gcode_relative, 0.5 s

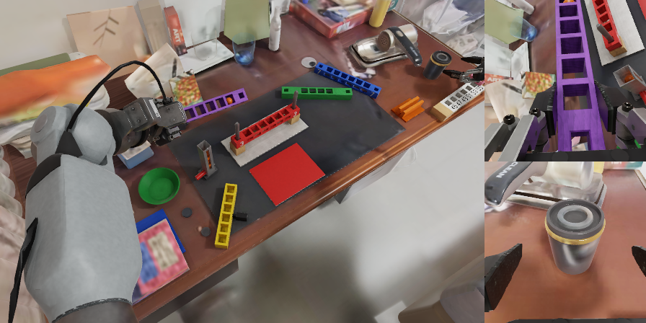R 659 -680 77, 89 16 -42, 18 -98 1, 99. L 700 236 261, 48 -56 -68, -82 -1 -57, 32. Camera 231 308 814, 47 -22 -86, -44 -90 -1

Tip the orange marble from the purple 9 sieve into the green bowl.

T1 G91 G1 X0.0 Y0.0 Z0.0 A0.0 B0.0 C0.0 S100.1
T2 G91 G1 X-6.3 Y52.3 Z-3.0 A4.4 B-5.6 C-0.2 S0.0
